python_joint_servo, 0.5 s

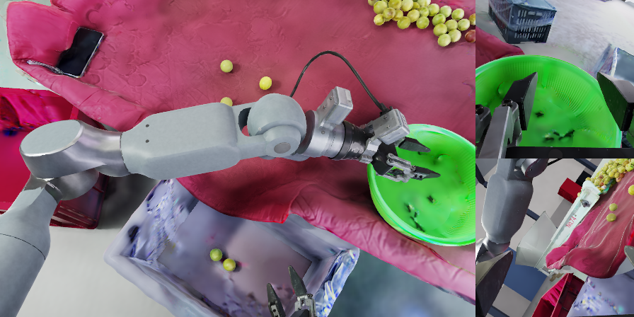R joints -112 70 35 118 65 -10 -49, 288 -107 449, 72 67 17, 49 -32 -81, 101. L joints -3 -75 43 -78 -80 25 9, 562 -284 547, 24 -93 -28, -88 -33 33, 56. Camera 238 -53 1166, 31 14 -94, 37 -93 -1
right.servo_j([-1.962, 1.216, 0.617, 2.057, 1.138, -0.174, -0.855])
right.gripper.move(0.101)
left.servo_j([-0.058, -1.317, 0.749, -1.368, -1.403, 0.444, 0.164])
left.gripper.move(0.056)

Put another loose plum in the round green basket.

left.servo_j([-0.149, -1.272, 0.864, -1.377, -1.503, 0.487, 0.058])
